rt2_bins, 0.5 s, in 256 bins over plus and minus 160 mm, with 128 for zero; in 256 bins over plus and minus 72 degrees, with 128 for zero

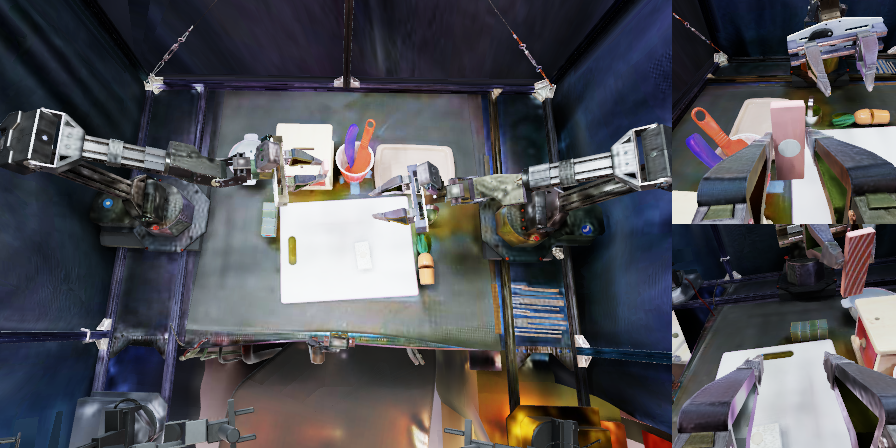R -15 -71 214, -11 98 -19, 99 9 -14, 47. L 53 53 245, 15 -97 -20, -99 -14 -4, 24. Camera -285 1 1036, 26 2 -96, 3 -100 -1

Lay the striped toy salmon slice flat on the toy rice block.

0 108 151 121 144 114 119 70 71 107 126 111 129 118 255
